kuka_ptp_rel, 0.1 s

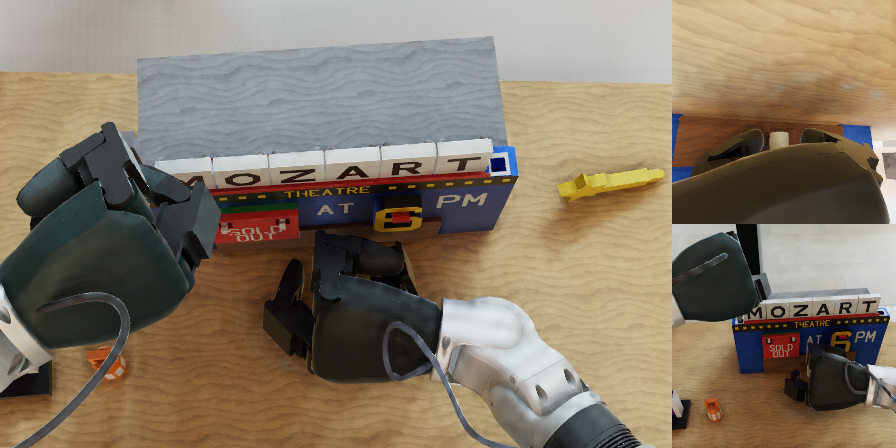R joints -49 -34 67 26 -95 5 -50, 363 2 103, 73 31 -60, -39 92 0, 34, tips -27 57 126, -27 99 124, -58 39 54. L joints -73 78 -65 -13 58 -5 21, 365 116 287, 86 6 -51, 8 -100 0, 4, tips 11 77 121, 10 82 120, 46 35 50. Camera 144 -8 880, 31 0 -95, 2 -100 0

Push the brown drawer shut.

R: GRIP(39.6)
L: PTP_REL {A1 0.48, A2 -0.27, A3 -0.24, A4 -0.04, A5 0.51, A6 0.51, A7 0.18}
L: GRIP(0.0)
